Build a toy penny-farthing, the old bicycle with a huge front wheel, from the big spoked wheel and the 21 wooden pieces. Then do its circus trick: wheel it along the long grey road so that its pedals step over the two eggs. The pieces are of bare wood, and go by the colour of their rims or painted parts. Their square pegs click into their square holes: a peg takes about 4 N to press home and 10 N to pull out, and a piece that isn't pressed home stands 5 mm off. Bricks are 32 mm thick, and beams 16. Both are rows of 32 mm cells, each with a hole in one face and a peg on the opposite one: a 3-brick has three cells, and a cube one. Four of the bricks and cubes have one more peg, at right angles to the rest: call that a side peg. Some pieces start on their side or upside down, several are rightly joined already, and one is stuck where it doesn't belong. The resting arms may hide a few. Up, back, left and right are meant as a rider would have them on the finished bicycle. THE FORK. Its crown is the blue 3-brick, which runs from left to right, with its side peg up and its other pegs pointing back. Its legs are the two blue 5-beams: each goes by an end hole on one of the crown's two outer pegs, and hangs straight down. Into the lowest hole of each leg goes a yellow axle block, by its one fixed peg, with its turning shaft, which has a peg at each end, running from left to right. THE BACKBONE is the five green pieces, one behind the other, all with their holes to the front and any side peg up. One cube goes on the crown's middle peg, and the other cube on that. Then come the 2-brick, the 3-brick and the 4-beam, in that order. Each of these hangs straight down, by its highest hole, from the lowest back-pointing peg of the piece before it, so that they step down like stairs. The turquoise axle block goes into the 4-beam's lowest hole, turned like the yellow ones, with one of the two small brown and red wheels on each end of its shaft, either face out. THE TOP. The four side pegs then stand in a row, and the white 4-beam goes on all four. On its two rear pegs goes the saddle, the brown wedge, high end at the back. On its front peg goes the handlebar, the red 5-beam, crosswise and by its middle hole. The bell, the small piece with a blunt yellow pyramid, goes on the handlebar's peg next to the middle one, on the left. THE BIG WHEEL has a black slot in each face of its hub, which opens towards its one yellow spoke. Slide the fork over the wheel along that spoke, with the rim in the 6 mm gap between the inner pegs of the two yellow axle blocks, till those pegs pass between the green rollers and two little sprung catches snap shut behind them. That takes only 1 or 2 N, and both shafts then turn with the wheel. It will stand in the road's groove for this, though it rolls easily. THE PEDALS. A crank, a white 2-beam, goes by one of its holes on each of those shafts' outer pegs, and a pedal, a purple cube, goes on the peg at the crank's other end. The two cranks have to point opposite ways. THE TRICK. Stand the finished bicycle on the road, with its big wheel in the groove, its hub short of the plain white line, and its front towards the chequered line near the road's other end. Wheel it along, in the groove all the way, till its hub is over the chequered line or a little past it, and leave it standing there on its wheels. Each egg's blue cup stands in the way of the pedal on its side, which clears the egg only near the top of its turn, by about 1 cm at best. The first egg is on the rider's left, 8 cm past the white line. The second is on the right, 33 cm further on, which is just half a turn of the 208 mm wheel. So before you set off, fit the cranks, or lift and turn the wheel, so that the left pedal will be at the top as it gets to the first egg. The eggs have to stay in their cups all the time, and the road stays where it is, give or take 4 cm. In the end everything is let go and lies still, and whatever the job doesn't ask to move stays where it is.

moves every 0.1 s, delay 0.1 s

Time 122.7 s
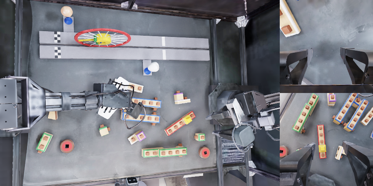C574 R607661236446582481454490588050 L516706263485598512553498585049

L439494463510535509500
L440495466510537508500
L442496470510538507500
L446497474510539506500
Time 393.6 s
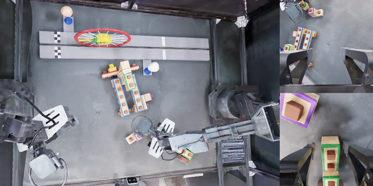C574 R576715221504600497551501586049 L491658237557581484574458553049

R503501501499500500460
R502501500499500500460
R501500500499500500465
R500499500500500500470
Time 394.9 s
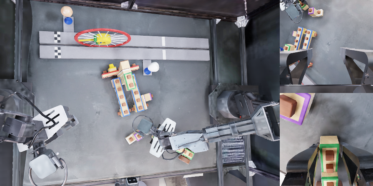C574 R578715221506600497551499586031 L491658237557581484574458553049

R476451528501514501490
R466451545501521502490
R463455553502523502490
R462458556502524502490
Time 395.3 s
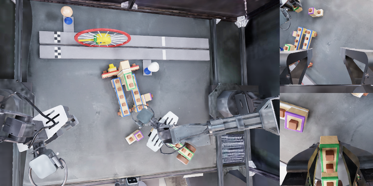C574 R571701231507600498564498576031 L491658237557581484574458553049

R462459555502523502490
R464463555502522501490
R464465555502522501490
R464466554502521502490
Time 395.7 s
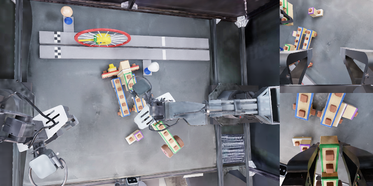C574 R558688249505600498583497556031 L491658237557581484574458553049

R465466554502520503490
R469473550502518504490
R473478545502517504490
R482495529502511503490
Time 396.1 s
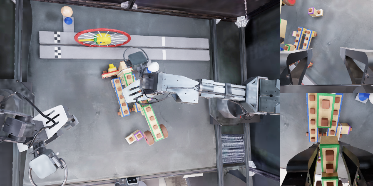C574 R546678267502600499594498535031 L491658237557581484574458553049

R489508516502506502490
R494509507
R496504502
R498502501
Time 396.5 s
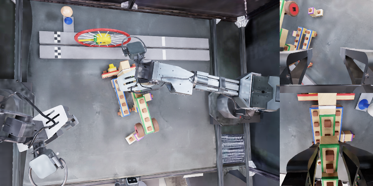C574 R543679272500600500596500528031 L491658237557581484574458553049

R498501500
R499501501
hold
hold
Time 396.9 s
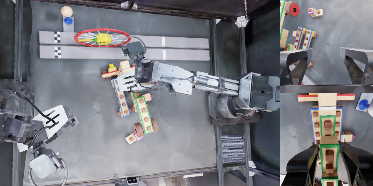C574 R543679273500600501596500527031 L491658237557581484574458553049

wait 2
R499503500
R498506500
R499505499
R501503499
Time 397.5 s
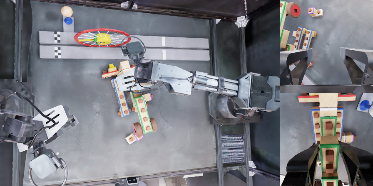C574 R542680273499600501596500527031 L491658237557581484574458553049

R501502499
hold
R500502499
R501503499
R501504499
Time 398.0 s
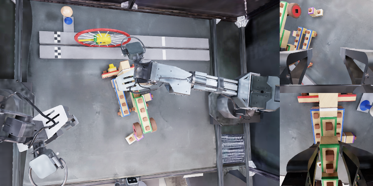C574 R542681273500600501596500527031 L491658237557581484574458553049

R501505499
R501503499
hold
hold
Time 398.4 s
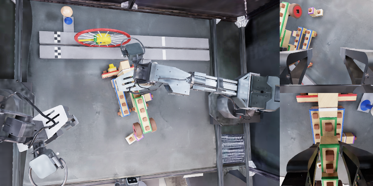C574 R542682273500600501596500527031 L491658237557581484574458553049

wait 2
R501505500
R502510500499500499490
R502513500499500498490
R503516500499500497490
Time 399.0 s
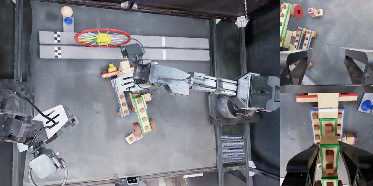C574 R543684272500600501596500527031 L491658237557581484574458553049

R502513500
R502512500
R502512500
R502512501
R501502501500500499490
R499492501500500501490
R499494501
R500496501
R499496501
R499496501
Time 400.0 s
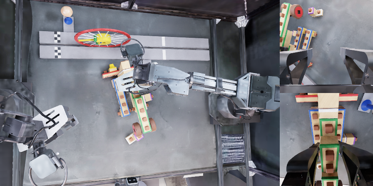C574 R543684272500600501596500527031 L491658237557581484574458553049

R499496500
R499496500
R499496500
R498496500
R498496500
R498497501
R499498501
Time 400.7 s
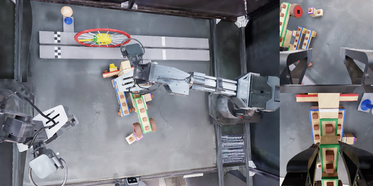C574 R543684272500600500596500527031 L491658237557581484574458553049

R499498501
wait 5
R500502500 L504504513499494502473
R500505500 L509508527498488504473
R500505500500500500514 L516514548495480506485
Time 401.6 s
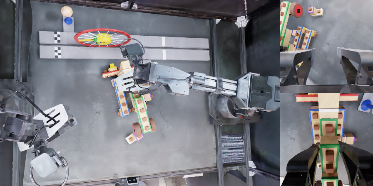C574 R542684272500600500596500527031 L491659239556582485573460555031

R501504500500500499513 L520519559493475508500
R503504499500500499511 L518522568491472508500
R502504499 L513521569489473506500
R503492500 L507518571488474502500
